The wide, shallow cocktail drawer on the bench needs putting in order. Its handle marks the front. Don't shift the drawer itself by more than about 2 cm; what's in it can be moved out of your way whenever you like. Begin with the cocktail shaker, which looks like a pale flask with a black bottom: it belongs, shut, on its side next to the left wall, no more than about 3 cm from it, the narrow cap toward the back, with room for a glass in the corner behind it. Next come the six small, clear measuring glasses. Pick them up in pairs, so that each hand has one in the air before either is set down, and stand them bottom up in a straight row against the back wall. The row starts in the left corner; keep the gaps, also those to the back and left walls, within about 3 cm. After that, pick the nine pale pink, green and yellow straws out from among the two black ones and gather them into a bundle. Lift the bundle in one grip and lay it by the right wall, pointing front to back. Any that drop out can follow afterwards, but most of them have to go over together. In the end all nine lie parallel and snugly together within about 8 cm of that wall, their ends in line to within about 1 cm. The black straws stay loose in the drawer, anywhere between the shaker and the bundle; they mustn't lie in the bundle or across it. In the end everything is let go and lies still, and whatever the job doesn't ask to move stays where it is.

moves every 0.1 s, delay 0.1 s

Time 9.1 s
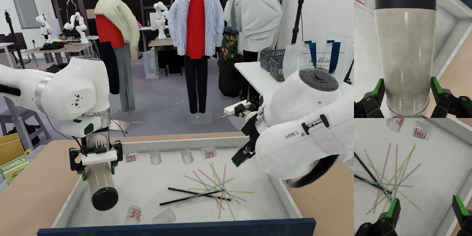C527 R547607393482585549580483558081e593501266 L435613384487599494408485464073e396502287

L488505497500520502490
L488506497500519501490
L489508497501518501490
L490511497501517501490
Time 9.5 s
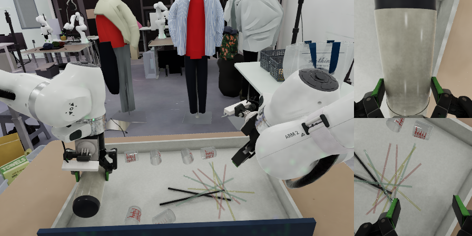C527 R547607393482585549580483558081e593501266 L431616383483599498402483491073e396502285

L494521498501510501490
L497529500500504500490
L499528502
L500521502
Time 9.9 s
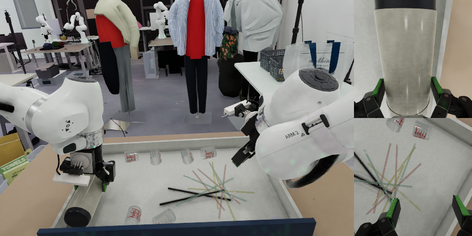C527 R547607393482585549580483558081e593501266 L429626382483599499401483501073e396502287

L499510501
L499508500
L500505501501500501514
L500503501501500501508
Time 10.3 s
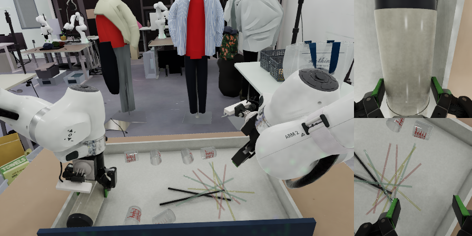C527 R547607393482585549580483558081e593501266 L429628382483599500401483501073e396502289

L500502501501500500508
L500502501
L499502500
hold
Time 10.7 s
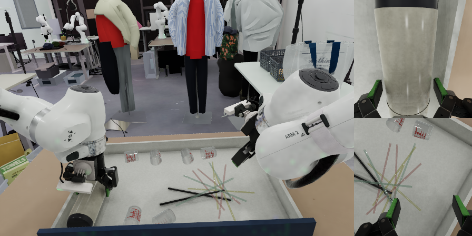C527 R547607393482585549580483558081e593501266 L429628382483599500401483501081e396502289

L500488500
L500475500
L500455499
L500447498
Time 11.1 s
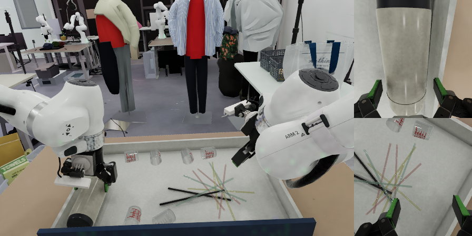C527 R547607393482585549580483558081e593501266 L429619382483599501401483501081e395502285

L500466499
L500490499
L501507500
L501503501
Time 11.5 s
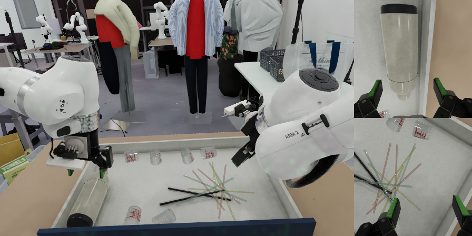C527 R547607393482585549580483558081e593501266 L429611382483599500401483501081e394501280

hold
hold
hold
hold
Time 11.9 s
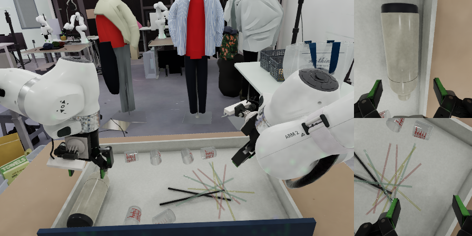C527 R547607393482585549580483558081e593501267 L429611382483599501401483501081e394501282

R489503509495504500474 L510503494493499500474
R478506518491508499474 L520505489487498500474
R476506522491507498477 L521503492488499500476
R479506522491508499487 L520502493489499500486
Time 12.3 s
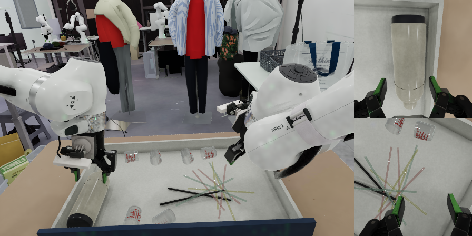C527 R540609398486589542584488553058e589502274 L435613379483598487401483502059e396502287

R479506519490509500500 L519502488487498499500
R477504518491507499500 L520503490488498500500
R477505521491507500500 L520504493489498500500
R479507521490508500500 L520503489487498500500
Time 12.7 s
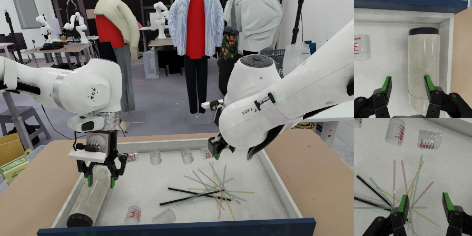C527 R532611405490594532589495544054e585504288 L442614374484594471401484502054e400505297

R478505519490507500500 L519501490488499500500
R477505521490507501500 L519502493489499500500
R476505521490508501500 L521502490488498499500
R477505519491506501500 L520502490488498500500
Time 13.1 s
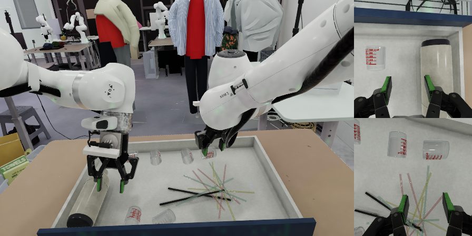C527 R523614413491598519594502534054e581509301 L450615369486588454401485503054e404509306

R476506520491506502500 L520504493488498500500
R479504518491506502500 L519502492488498500500
R478503517491505502500 L518501492489498500500
R486502511495503501500 L511500497494499500500
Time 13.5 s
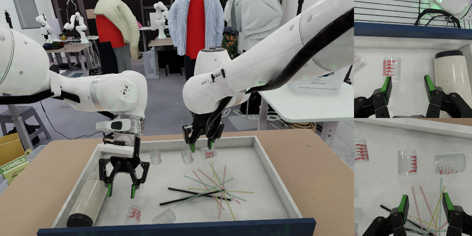C527 R514616420490599507596508526054e577516313 L458617366487578439401485503054e408514314

R490502508496503501500 L509500496495500500500
R490501507496503501500 L508500495495500500500
R488502510495503501500 L510502496494499500500
R491503509496502501500 L509502498496499500500
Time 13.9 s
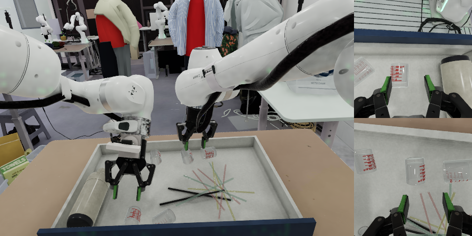C527 R509618423488599502597511522054e574521320 L462618364487574434401486504054e410518318

R493500506497502501500 L506499498497499500500e497506510
R493499504498502501500 L505499498497499500500e496505509
R494501504498502501500 L503500499497499500500
R494502505498501501500 L504501499497500501500
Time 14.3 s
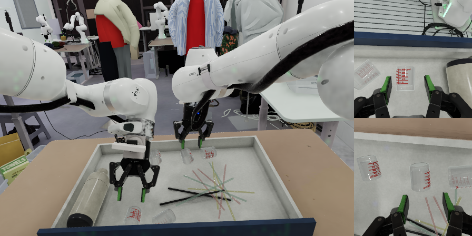C527 R507618425487599499597513519054e573525324 L463618363488571430401486503054e410520321

R494501506497501501500 L507499497497500500500
R496500503 L504500499
R498499501
hold
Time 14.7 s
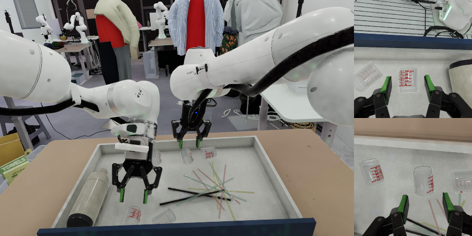C527 R506619427486599496597514517054e572528326 L465618362488569428401486503054e411522323

hold
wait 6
R498511499 L498510500
R496522499500501500500 L497521500
R495528500 L496529500
